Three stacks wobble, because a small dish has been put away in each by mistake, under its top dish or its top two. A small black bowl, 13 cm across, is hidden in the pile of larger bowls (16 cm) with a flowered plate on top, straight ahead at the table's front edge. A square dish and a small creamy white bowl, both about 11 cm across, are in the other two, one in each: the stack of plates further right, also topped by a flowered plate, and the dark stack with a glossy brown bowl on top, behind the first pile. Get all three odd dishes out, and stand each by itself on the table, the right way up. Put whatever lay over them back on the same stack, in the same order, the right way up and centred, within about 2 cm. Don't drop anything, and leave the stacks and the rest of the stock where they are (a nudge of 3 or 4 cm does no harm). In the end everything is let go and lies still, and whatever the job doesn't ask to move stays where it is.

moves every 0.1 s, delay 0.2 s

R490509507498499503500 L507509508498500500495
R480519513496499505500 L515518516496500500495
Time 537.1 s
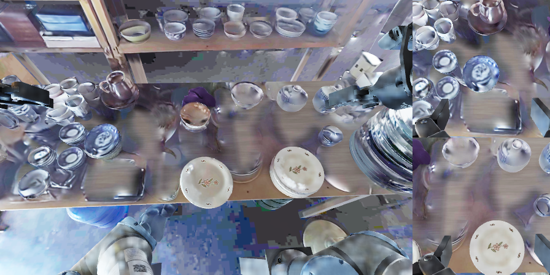C558 R587589329495588547600502507087 L407584319495588548600502508087

R466534524493498509488 L526533528493500499487
R459540529491498510488 L532540534492500499492
R453546533490497512481 L537547539490501499484
R452546533490497512492 L537547539490501499491
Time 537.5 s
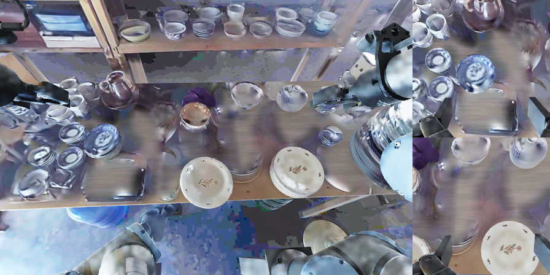C558 R581594333489590543599508508087 L411589324495590544600502508082

R452548533490497513485 L537547540490501499483
R452547534490497512492 L537546540490500499490
R452547533490497512484 L537546541490500499482
R452547533490497512492 L537546541490500499491
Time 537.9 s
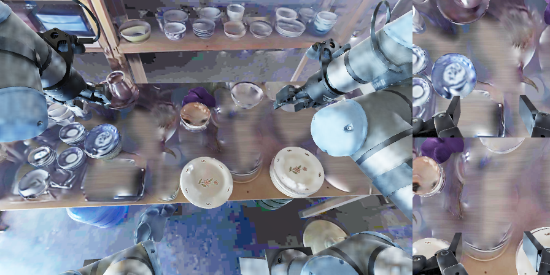C558 R561613346472591529596527510063 L427608340497595531600501506062

R451546533490497513485 L537546541491500499483
R452546534490497513492 L538546540491500500492
R452546534490497512485 L537546540490500499482
R452546534490497512492 L538546540490501499490
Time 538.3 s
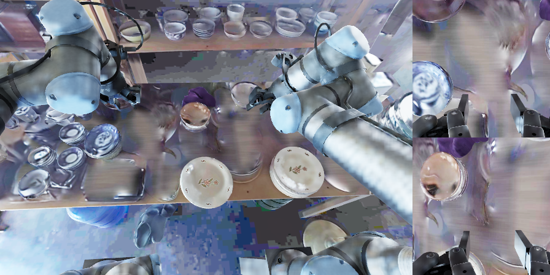C558 R545628357458589518591541510051 L438623353498598520600501506048

R452545533490497512485 L536545540490501499483
R453545533491497512492 L537545539491501499491
R461538527492498510489 L530537533492500500487
R468531522493498508500 L525531526494500500495
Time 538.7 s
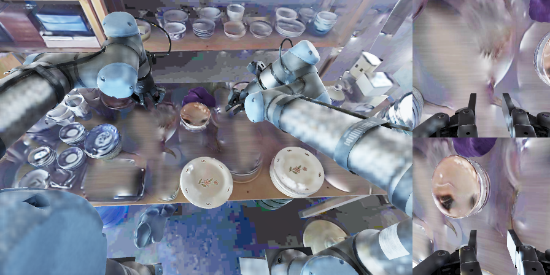C558 R525647371443582504582557506032 L454642370499600506600500505026

R483516511496499504500 L513516513497500500500
R492507505 L505507506
hold
hold
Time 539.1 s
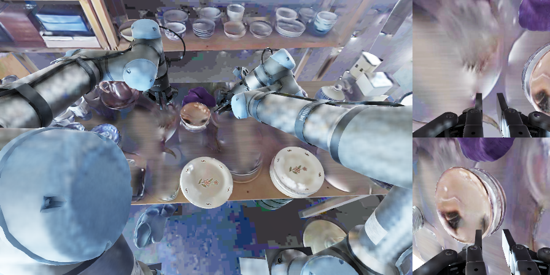C558 R515656377436577496576564503024 L461652378499600500600501505017

hold
R494508505
R488516511499500501500
R482524513
R481525510
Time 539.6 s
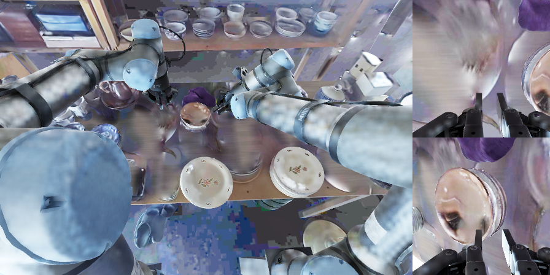C558 R514658378436577497576564504024 L461652378500600500600501505017

R484520505
R489515502
R495508500500500500476
R498505500500500500476
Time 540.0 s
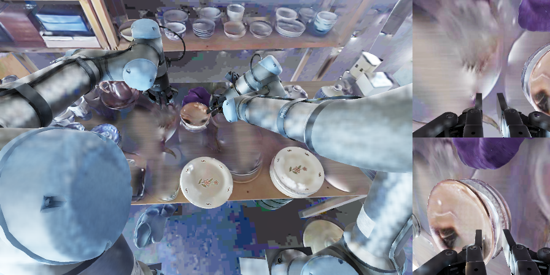C558 R508665382435576496576565503024 L461652378500600500600500505017

R500502500499500500478
R500502500499500500493
R500501500500500500495
R500501500500500500495
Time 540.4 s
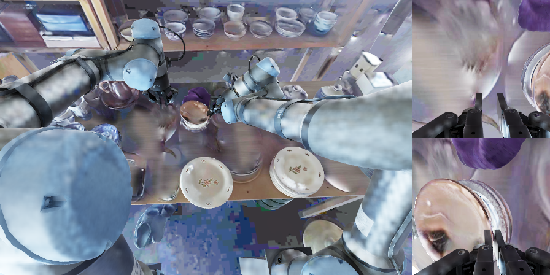C558 R507667382435576496576565503005 L461652378500600500600500505017

R500501500500500500495
R500486500
R501473500
R521468498
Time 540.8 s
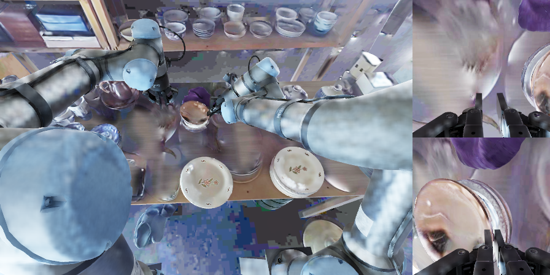C558 R507667382435576495576565503005 L461652378500600500600500505017

R541475496
R562486493501500499495 L510504501
R567493491 L520507502
R571498490 L535512503
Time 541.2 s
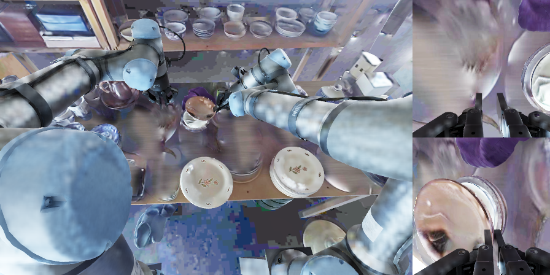C558 R514658381435576495576565503005 L461652378500600500600500505017

R570498491501500499495 L541514504
R558498493 L539514504
R547498494 L532511504
R524499496 L518506502
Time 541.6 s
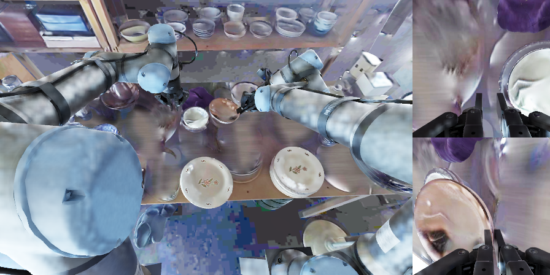C558 R541657377436577496577564503005 L473656379500600500600500505017

R510499498 L508503501
hold
hold
hold
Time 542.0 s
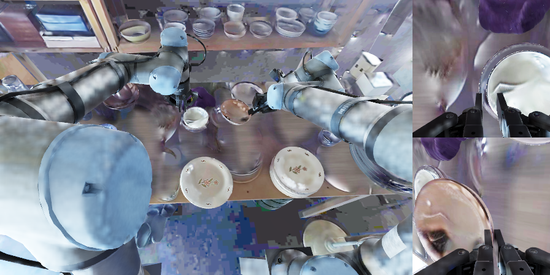C558 R550657376437577496577564504005 L480658380500600500600500505017

L500513499
L500526499
L500531499
L500525499
L500516499
L500511499
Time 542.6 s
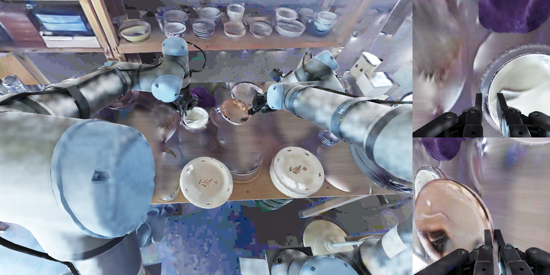C558 R550657376436577496577564504005 L480666380500600500600500505017

L500505500499500500482
L500502500499500500482
L501501500499500500483
L500500500500500500494
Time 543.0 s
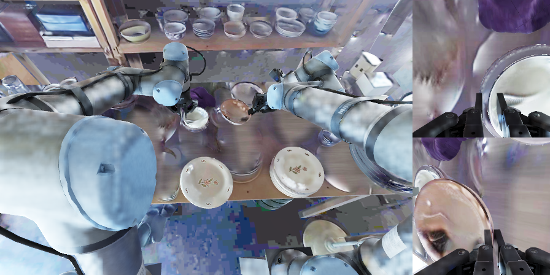C558 R550656376436577496577564504005 L480669380500600500600500505017

L500500500500500500494
L500500500500500500495
L500490500
L500480499
L500471500
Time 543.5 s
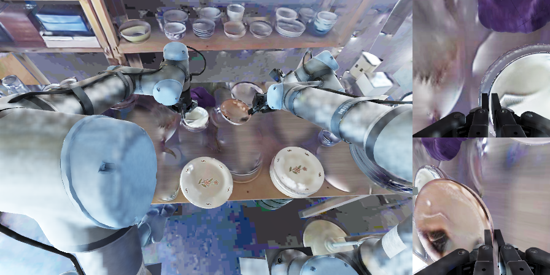C558 R550656376436577496577564504005 L480669380500600499600500505005

L500470500
L500480500
L500490500
L500498500
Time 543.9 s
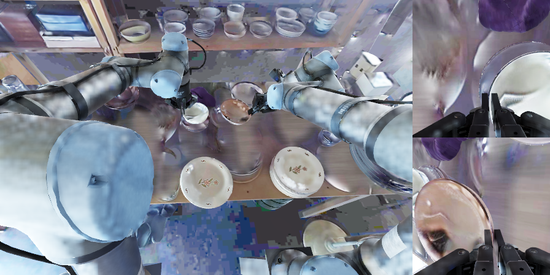C558 R550656376436577496577564504005 L480661380500600499600501505005

hold
hold
hold
hold
hold
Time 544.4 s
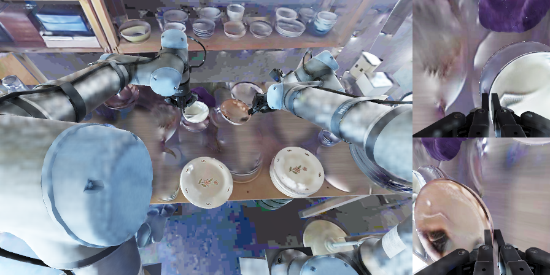C558 R550656376436577496577564504005 L480659380500600499600500505005

hold
L487500497
L474499493
R486499502500500497495 L454499487501500500495
R471499504500500495495 L445499484
R448498506501500491495 L436499482502500500495
R438498508502500490495 L435499483
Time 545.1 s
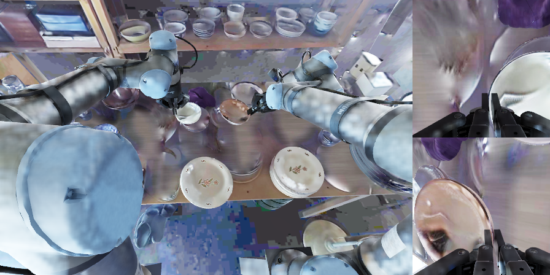C558 R549657376437577496577563504005 L472659377500600499600500505005

R428497509502500488495 L440509484502500500495
R428497510501500488495 L446520485
R437507508501500489495 L462535489502500499495
R448516506501500491495 L473542492
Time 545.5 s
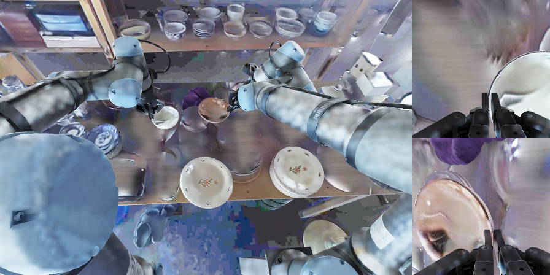C558 R528656379447585498585553505005 L448659371499600501600500505005

R472527503500500495495 L487544496
R488531502 L491540497
R501527501 L497528499
R501520501 L499520499
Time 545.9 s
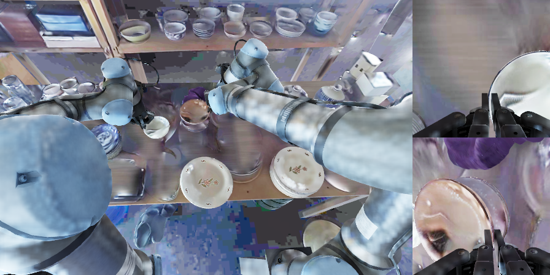C558 R508661381457590499590543505005 L437674368500600504600500505005

R499509501500500500514 L501510500500500500516
R497504500500500500512 L500506500500500500516
R498501500500500500512 L500502500500500500516
L500502500499500500506
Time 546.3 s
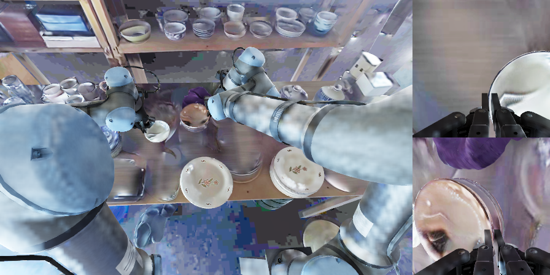C558 R508667381457590498590543505011 L436681368500600504600500505010

hold
hold
hold
hold
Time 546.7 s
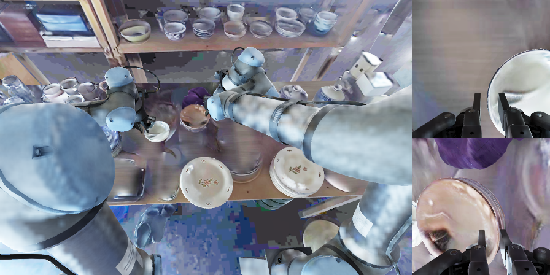C558 R507667381457590498590543505017 L436681368500600503600500505021

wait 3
R506486500 L500483498
R513473500 L500467497
R526470481500500504500 L504447483501500494500
R534479462500500508500 L508441470501500489500
R541490444499500511500 L515444452500500483500
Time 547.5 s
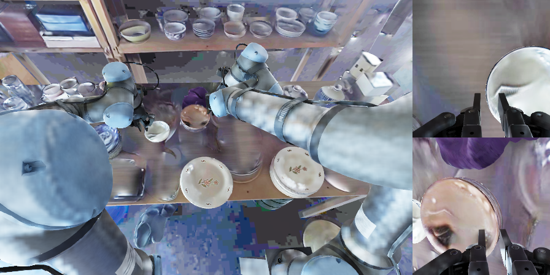C558 R509663381457590498590543505017 L436676367500600503600500505021

R541495441499500512500 L521452444500501482500
R541499439498500512500 L529473436500501482500
R541499438499501513500 L535487433500500483500
R538500437499501513500 L539500431500500483500
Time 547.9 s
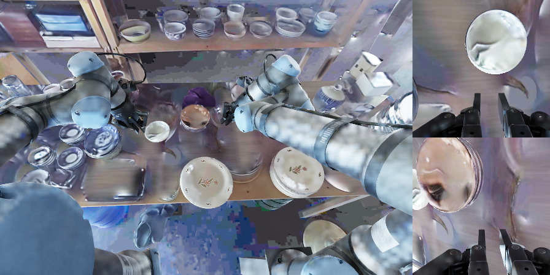C558 R524658362445584497584555505017 L442655349520598503598479505021

R536501435499500513500 L539500431500500482500
R524505433499500513505 L539501433501501483500
R516508430499500514500 L538501434500500483500
R502512428498500515500 L533502444500500486505
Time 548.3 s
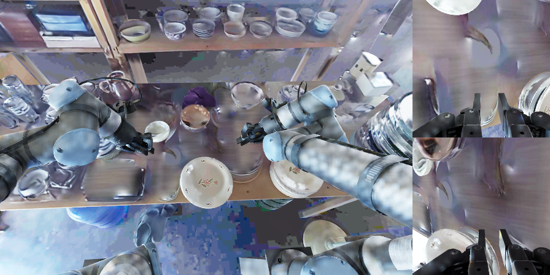C558 R538659339432574496573568503018 L456654324541591502591458505021

R495513430498500515500 L526501455500500489505
R491512442499500512500 L514501476500500494500
R492511452499500510500 L506500490
R495506475499500505500
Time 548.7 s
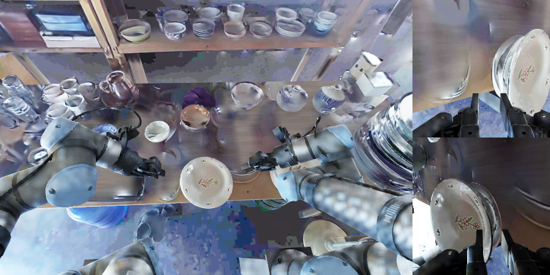C558 R539663313420560495560580502022 L467655305556583502583444505025

R498503488
hold
hold
hold
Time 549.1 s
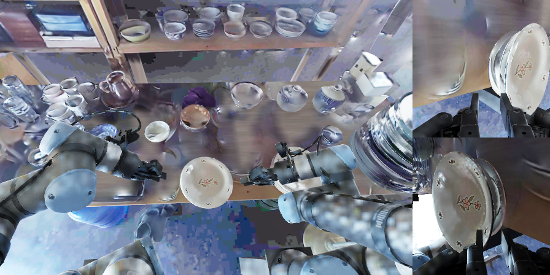C558 R537665304416554495554584501022 L468655304557582502582443505026

R493505503499500507500
R487511507498500513500
R480517509497500517500
R478518509497500516500
R478515504498500510500
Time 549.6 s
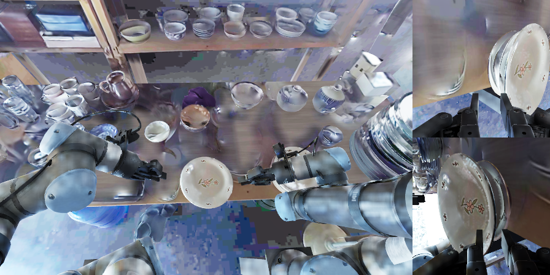C558 R534667306411546494546589500022 L468655304557582502582443505026

R480511500498500505500
R488504498499500500478
R495503500499500500478
R500500500500500500480
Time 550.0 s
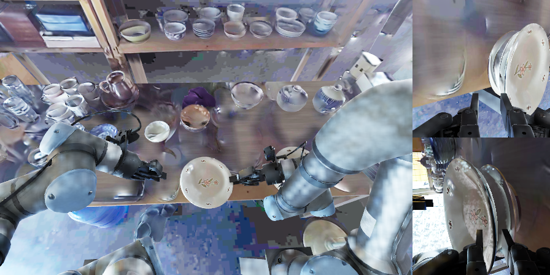C558 R527672307406535493535594498021 L468655304557582502582443505026

R500500500500500500494
R500500500500500500494
R500501500500500500494
hold
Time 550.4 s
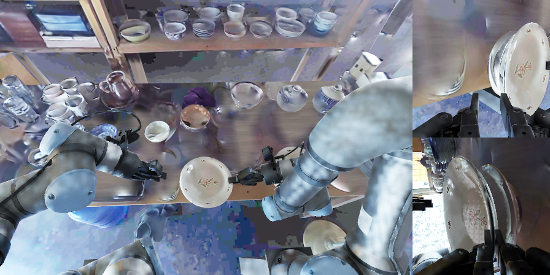C558 R526672307406535493535594498006 L468655304557582502582443505026

hold
hold
hold
R500487500
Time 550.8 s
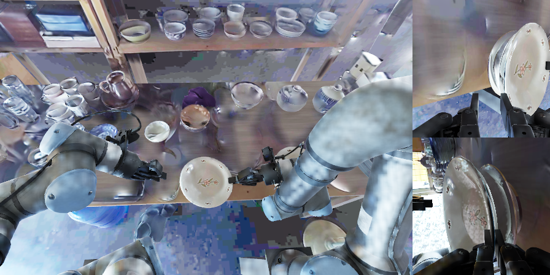C558 R526672307406535493535594498006 L468655304557582502582443505026

R501473500
R516469507501500499494
R519481508
R530485514502500498494
R520490509
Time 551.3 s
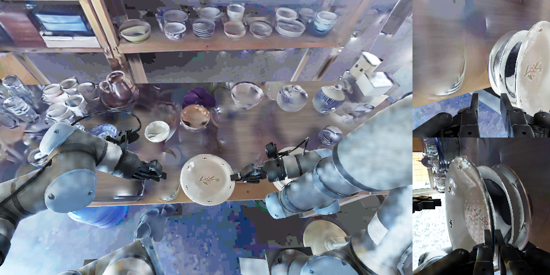C558 R529665309407536493536593498006 L468655304557582502582443505026

R534490516502500498494 L510504500500500502500
R527497511 L510504500
R544494519502501498494 L518506501500501503500
R550496521502500497494 L526509502500500503500
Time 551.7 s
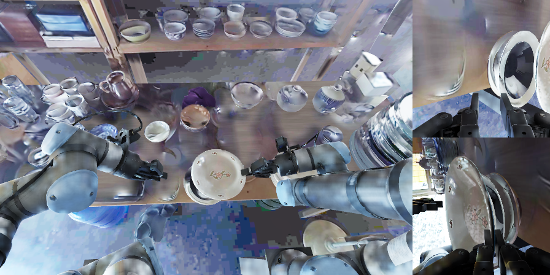C558 R539662313408538493538592498006 L470655304556583502582444505026

R564494529503500496494 L541514503500500505500
R553496523502500497494 L539514502500500505500
R543496519501500497494 L532512502499500505500
R522498510 L517507501
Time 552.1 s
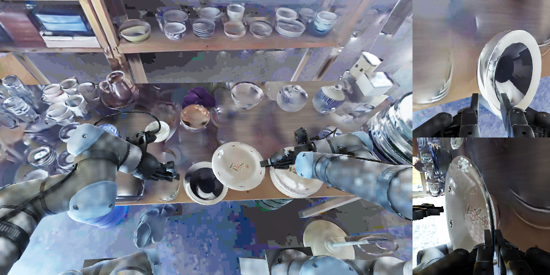C558 R558661321409542494542591500006 L481659305552585503585448504026

R509499505 L507503501
hold
hold
hold
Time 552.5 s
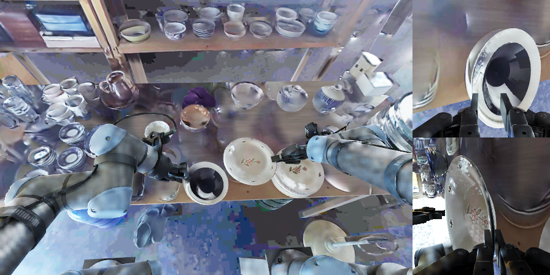C558 R566660324410544494544590500006 L487661305550587502587450505026

hold
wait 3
L504512500500500502488
L509524501500500504488
L513530500500500503488
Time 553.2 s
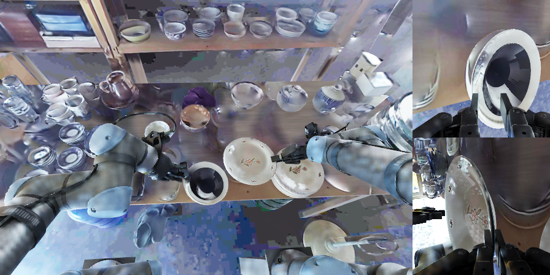C558 R566660324410544494544590500006 L487661305549587502587451505026

L513526500
L509518499
L507513499
L503506499500500500486
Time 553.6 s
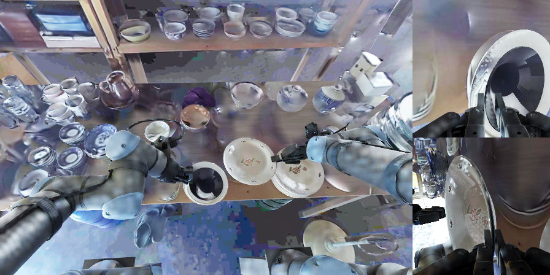C558 R566660324410544494544590500006 L491670306547588502588453505014

L502503499499500500486
L500500499499500500486
L500500500499500500495
L500500500500500500495
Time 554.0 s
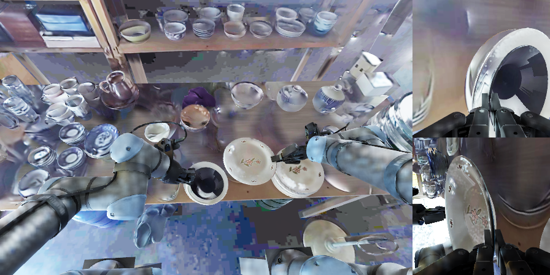C558 R566660324410544494544590500006 L492673306547588502588453505005

L500500500500500500495
L500490500
L500479499
L500468500
L500466500
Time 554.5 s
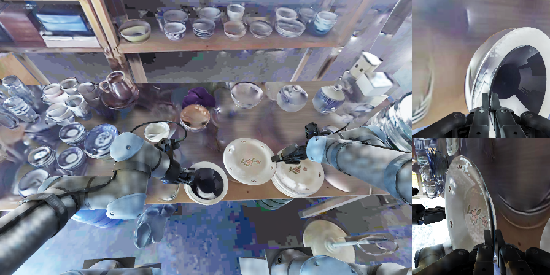C558 R566660324410544494544590500006 L492672306547588501588453505005

L500467501
L500468500
L500480500
L500491500
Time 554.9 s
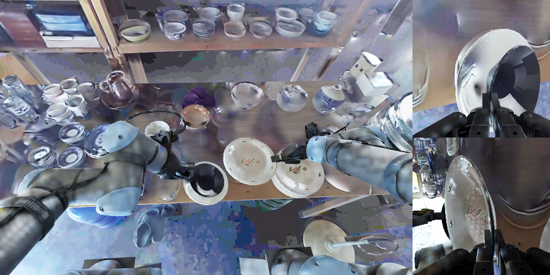C558 R566660324410544494544590500006 L492659306547588501588453505004

hold
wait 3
L491489502501500498495
L482479504502500496495
R487499494501500501494 L456480508502500495495
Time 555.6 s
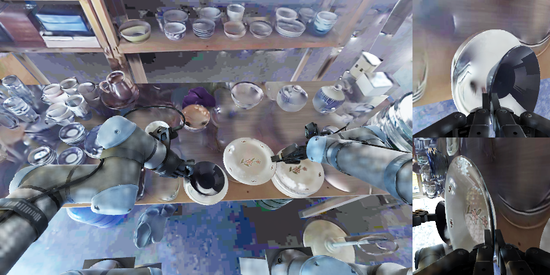C558 R566660324410544494544590500006 L491655306547588502588453505004

R473498488 L438491511501500496495
R451496479501500502494 L423498513501500497495
R441495475 L424498513502500497495
R434495471501500502494 L429509512
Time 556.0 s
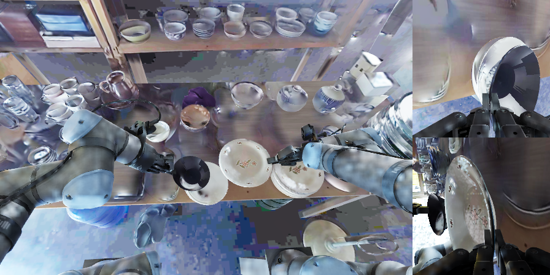C558 R559660322410543495543590501006 L475651308551586503586449504004

R458497481 L457509507
R460498483500501502494 L462518506500500498495
R474498489 L479510503
R464506483 L473528504
